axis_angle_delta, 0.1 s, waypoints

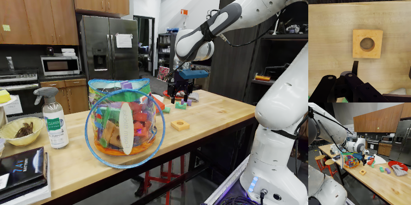R 415 1 149, 0 2 -100, 25 97 2, 76. Camera -78 646 436, 68 -65 -34, -68 -73 2

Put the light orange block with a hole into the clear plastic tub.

position: 0.0 -1.8 -5.2; rotation: -0.71 0.70 0.12 0.6; gripper: 8.8
